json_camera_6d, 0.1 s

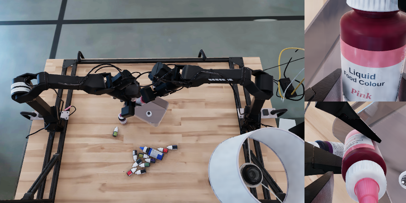R -14 -22 952, -62 32 72, 67 -26 69, 51. L -61 1 995, 63 31 71, 0 92 -40, 35. Camera 1027, -2 -40 -91
{"right": {"position": [-0.014, -0.022, 0.952], "rotation": [-0.406, -0.912, 0.053, 0.673, -0.259, 0.693], "gripper": 0.051}, "left": {"position": [-0.061, 0.001, 0.995], "rotation": [0.777, -0.252, -0.577, 0.000, 0.916, -0.400], "gripper": 0.035}}

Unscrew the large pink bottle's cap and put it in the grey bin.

{"right": {"position": [-0.017, -0.021, 0.954], "rotation": [-0.404, -0.913, 0.050, 0.669, -0.258, 0.697], "gripper": 0.051}, "left": {"position": [-0.061, 0.000, 0.996], "rotation": [0.778, -0.252, -0.576, 0.001, 0.917, -0.400], "gripper": 0.000}}
